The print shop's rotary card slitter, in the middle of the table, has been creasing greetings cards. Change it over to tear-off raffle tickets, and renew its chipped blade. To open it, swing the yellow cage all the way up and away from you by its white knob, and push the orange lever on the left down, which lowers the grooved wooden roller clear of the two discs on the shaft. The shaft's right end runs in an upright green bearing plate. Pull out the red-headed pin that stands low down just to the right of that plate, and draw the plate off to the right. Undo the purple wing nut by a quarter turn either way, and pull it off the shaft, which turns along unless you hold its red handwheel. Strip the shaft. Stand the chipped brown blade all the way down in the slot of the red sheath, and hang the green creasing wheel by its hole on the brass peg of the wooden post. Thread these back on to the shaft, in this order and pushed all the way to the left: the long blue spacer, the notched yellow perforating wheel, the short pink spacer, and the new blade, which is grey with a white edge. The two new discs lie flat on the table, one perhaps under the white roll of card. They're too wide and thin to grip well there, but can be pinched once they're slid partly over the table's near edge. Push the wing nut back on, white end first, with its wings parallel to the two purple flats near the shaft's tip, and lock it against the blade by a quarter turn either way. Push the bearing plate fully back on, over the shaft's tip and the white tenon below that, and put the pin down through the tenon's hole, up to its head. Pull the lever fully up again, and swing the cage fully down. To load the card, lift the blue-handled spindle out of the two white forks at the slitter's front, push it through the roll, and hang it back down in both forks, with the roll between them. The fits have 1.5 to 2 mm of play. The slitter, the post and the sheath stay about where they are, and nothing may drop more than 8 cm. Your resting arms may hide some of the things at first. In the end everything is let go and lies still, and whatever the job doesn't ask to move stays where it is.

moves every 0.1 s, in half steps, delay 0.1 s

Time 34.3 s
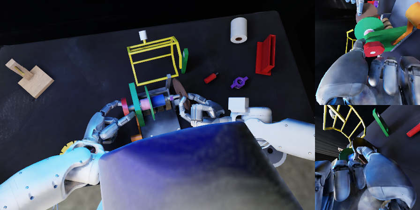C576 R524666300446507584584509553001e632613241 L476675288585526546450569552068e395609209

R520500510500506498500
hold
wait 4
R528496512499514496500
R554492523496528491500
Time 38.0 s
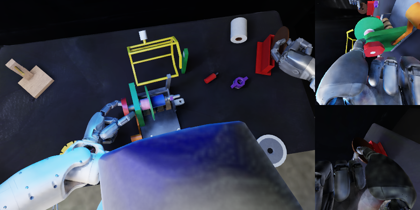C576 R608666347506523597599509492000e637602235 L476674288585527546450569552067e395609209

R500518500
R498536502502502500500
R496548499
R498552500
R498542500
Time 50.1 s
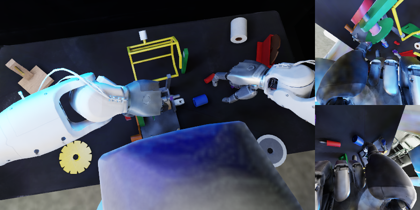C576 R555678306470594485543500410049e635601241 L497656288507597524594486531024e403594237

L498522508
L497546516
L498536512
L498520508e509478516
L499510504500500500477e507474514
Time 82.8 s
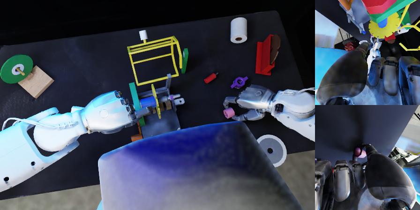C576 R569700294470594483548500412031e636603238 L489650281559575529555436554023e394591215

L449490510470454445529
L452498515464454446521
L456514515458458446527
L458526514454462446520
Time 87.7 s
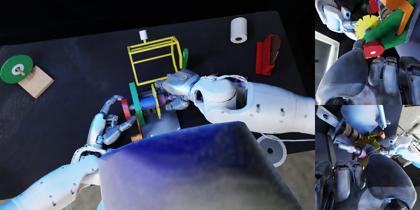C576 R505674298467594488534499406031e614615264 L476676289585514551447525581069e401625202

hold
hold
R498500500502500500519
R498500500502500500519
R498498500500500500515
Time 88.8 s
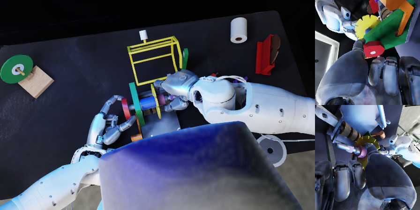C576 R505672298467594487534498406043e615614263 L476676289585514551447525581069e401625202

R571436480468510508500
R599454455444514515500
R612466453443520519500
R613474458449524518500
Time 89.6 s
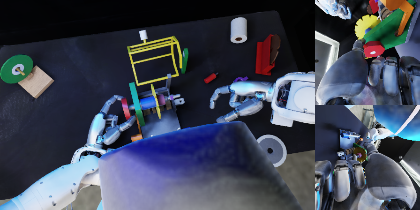C576 R547655282436558450515445418043e640592229 L476676289585514551447525581069e401625202

R621504459464540517500
R619508459464542517500
R616512460464542517495
R616516460466544516495
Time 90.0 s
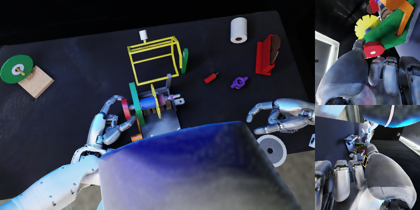C576 R573656273415533459502424435043e641580211 L476676289585514551447525581069e401625202

R617524459464546515500
R615528458464548515500
R610536459464550515495
R608542459462552515495
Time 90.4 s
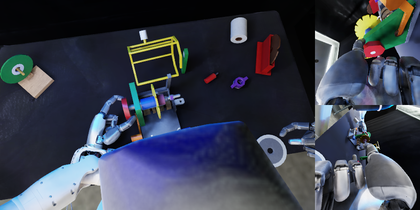C576 R599662264402514487492409459040e639574205 L476676289585514551447525581069e401625202

R599554457460554514495
R591564455460556514500
R570582455462560515500
R552598454463564513500
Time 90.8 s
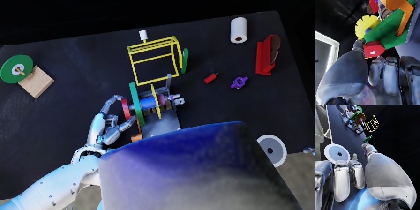C576 R620675255404505528493401492032e640577209 L476676289585514551447525581069e401625202

R515604458472560507500
R481608463482556500500
R462590474488542498500
R453570482495530495500
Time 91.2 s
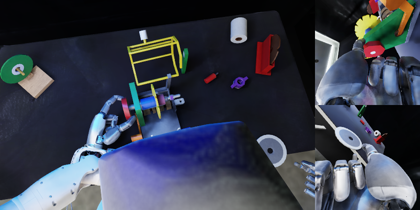C576 R622697247425510566498401512032e641589219 L476676289585514551447525581069e401625202

R473536490499516496500
R493508496
hold
hold
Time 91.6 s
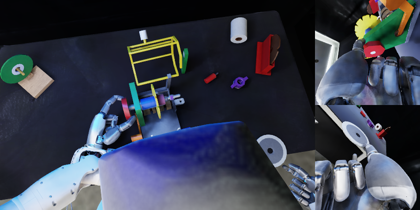C576 R618704245432512573497401514032e641596224 L476676289585514551447525581069e401625202

R486500518
R470500535
R476500530500498502500
R486500518
R494500507500500500469
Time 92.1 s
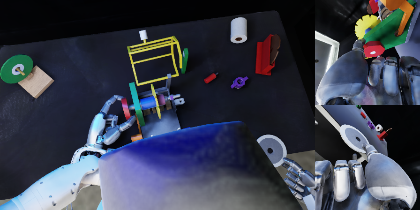C576 R613704251432512572498401514032e641595223 L476676289585514551447525581069e401625202

R500498502500500500469
hold
hold
hold
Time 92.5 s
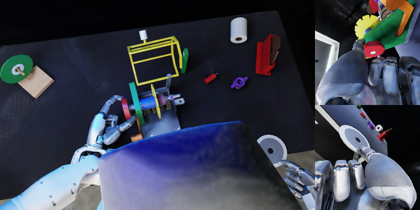C576 R613704251432512572497401515002e641594222 L476676289585514551447525581069e401625202

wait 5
R498470502502498498500
R496440501502494498500
R484428509507462495500
R466424518512432492500
R461430523518424489500
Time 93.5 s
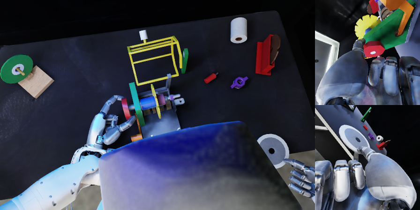C576 R608691253417511555493401509002e641583215 L476676289585514551447525581069e401625202

R456436526522422490500
R451442529525422489500
R451446529527422489500
R449448530529422490500
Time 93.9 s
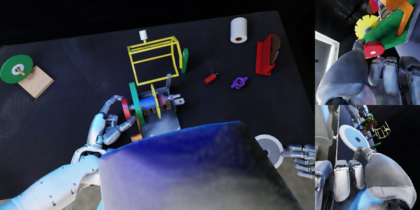C576 R598678258401515500486402484002e640577209 L476676289585514551447525581069e401625202

R444450533533424488500
R440456535535426487500
R439458537538426485500
R435462540542428486500
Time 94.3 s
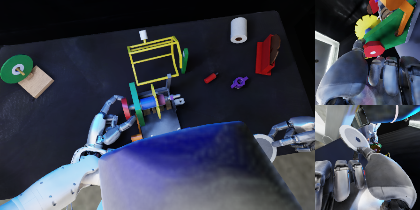C576 R585667265419532450494412453002e641581212 L476676289585514551447525581069e401625202

R432466541546430485500
R430472541550434484500
R428476542552436484500
R426482542556438487500
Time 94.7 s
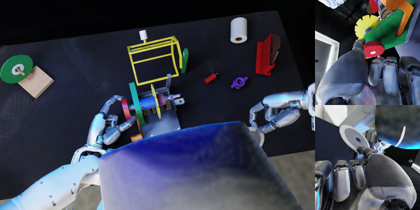C576 R571661274458563434516434427002e641588222 L476676289585514551447525581069e401625202

R426486542559440492500
R426490542558442496500
R424494542559442500500
R425498540558438504500
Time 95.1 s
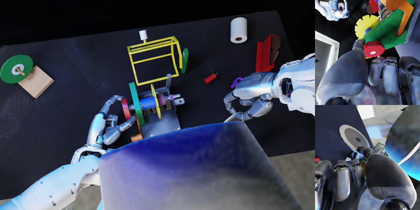C576 R555659283490591459550469419002e638595235 L476676289585514551447525581069e401625202

R427500538556436507500
R430504535549434510500
R432508533545430509500
R437510530539426510500
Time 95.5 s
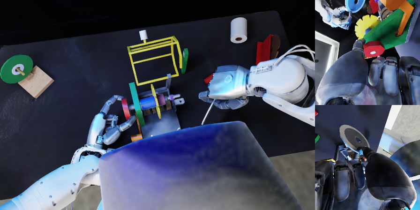C576 R540659292496600497586502448002e633599246 L476676289585514551447525581069e401625202

R439510526533424509500
R439510526527420506500
R442512525522418502500e408360612
R469502524518444500500e429388575
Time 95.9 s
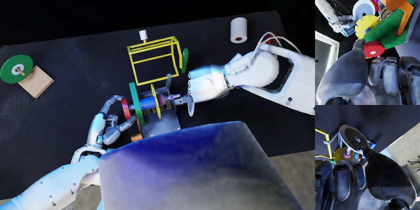C576 R527662297485598514599515502002e623598260 L476676289585514551447525581069e401625202

R494498517511472498500e463438533
R501496506
hold
hold
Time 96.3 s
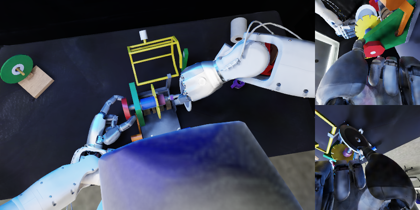C576 R525662300483597517597514521002e615585268 L476676289585514551447525581069e401625202

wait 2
R485498495
R469496490
R461498490
R459500490e461466523
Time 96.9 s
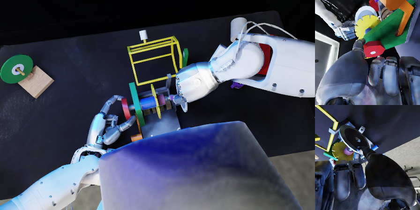C576 R520662298483597517597514521002e613584270 L476676289585514551447525581069e401625202

R463502490e459458522
R469498494
R475500493
R477500493
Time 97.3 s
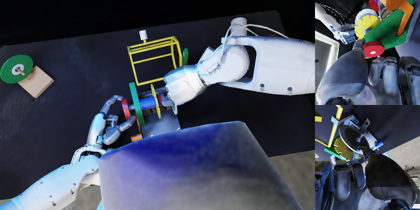C576 R513662296483597517597514521002e606579274 L476676289585514551447525581069e401625202

R477500493e469472510
R479500494e467468512
R486498499
hold
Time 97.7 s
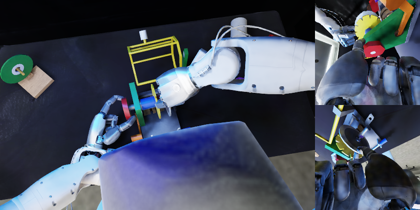C576 R508662295483597517597514521002e601576276 L476676289585514551447525581069e401625202

hold
hold
R502500500498502508500
R504500501497502516500
R506502501494500517500
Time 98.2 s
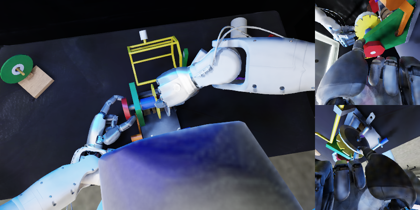C576 R508662295479596516596518520002e602576276 L476676289585514551447525581069e401625202

R504502501494500517500e509502496
R502500500498500510500e500492498
hold
hold
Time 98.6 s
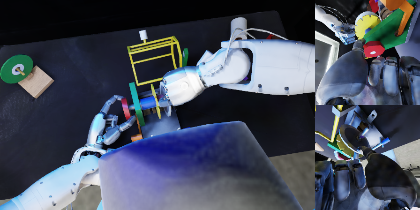C576 R509662296470594514594527520002e604577275 L476676289585514551447525581069e401625202

hold
R498500500500500500514
R498500500500500500512
R498500498500500500506
hold
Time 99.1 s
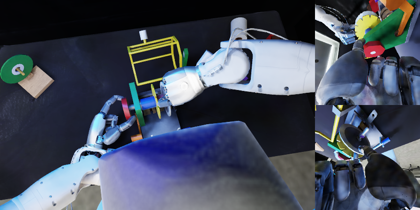C576 R509662295470594514594527520010e604577275 L476676289585514551447525581068e401625202

hold
hold
R507482497
R513464497
R548462504498520500500
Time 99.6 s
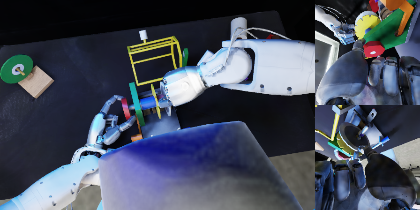C576 R510659295470594514594527520010e607576273 L476676289585514551447525581068e401625202

R580466508498538498500
R595498524499550494500e575488434
R603530535499558494500e564506438
R598546538499554494516
